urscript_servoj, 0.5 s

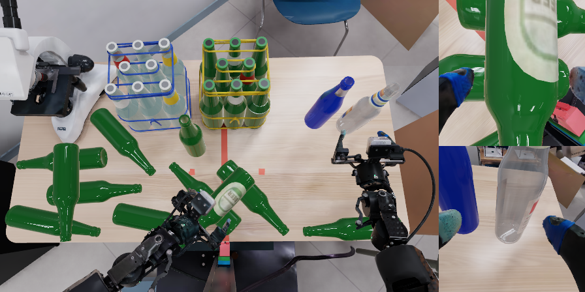R joints 2 50 -22 62 48 0 15, 364 -364 152, 94 -9 -33, -5 -99 14, 85. L joints 8 -41 47 109 -30 3 29, 178 26 101, 40 -56 -72, -69 -70 17, 92. Camera 155 -4 873, 25 2 -97, -1 -100 -2
servoj([0.0284, 0.8698, -0.3836, 1.0795, 0.8400, 0.0026, 0.2683]) # right
rq_move(21) # right
servoj([0.1413, -0.7175, 0.8165, 1.9110, -0.5289, 0.0494, 0.4992]) # left
rq_move(3) # left

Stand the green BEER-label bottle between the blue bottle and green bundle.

servoj([-0.2758, 0.9698, -0.4132, 1.2907, 0.6389, -0.2028, 0.5228]) # right
rq_move(20) # right
servoj([0.1404, -0.7175, 0.8183, 1.9092, -0.5264, 0.0475, 0.4992]) # left
rq_move(0) # left
